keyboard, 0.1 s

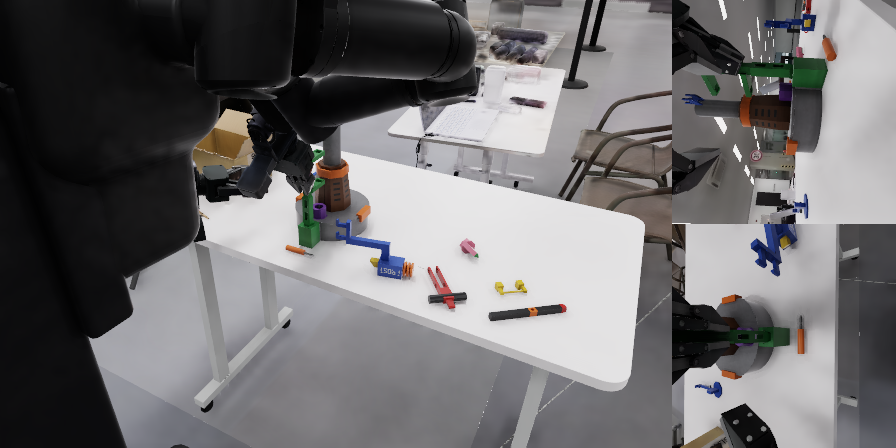R -69 479 936, 23 87 43, -87 0 49, 12. L -165 487 985, 93 8 36, -36 4 93, 79. Camera 631, 0 52 85, 100 1 0

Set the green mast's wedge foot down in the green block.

R> r1 z13 L> x1
